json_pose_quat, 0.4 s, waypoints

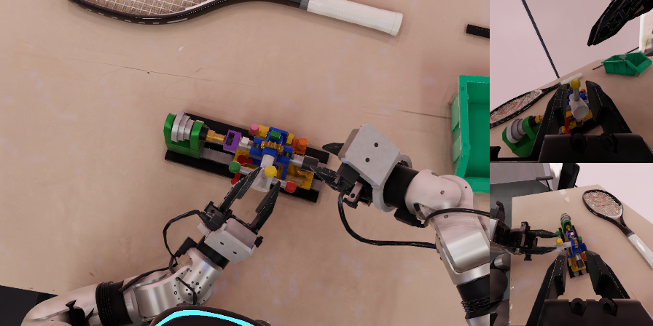R 317 -71 190, 29 80 -52, 95 -32 3, 27. L 285 -3 141, 89 -41 18, -34 -89 -30, 27. Camera 81 -19 936, 27 6 -96, 22 -98 0
{"right": {"position": [0.317, -0.071, 0.190], "rotation": [0.274, -0.706, -0.513, -0.403], "gripper": 0.027}, "left": {"position": [0.285, -0.003, 0.141], "rotation": [0.043, 0.595, -0.232, 0.768], "gripper": 0.027}}

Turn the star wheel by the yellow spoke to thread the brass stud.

{"right": {"position": [0.318, -0.071, 0.190], "gripper": 0.028}, "left": {"position": [0.301, -0.006, 0.141], "rotation": [0.038, 0.600, -0.233, 0.765], "gripper": 0.028}}
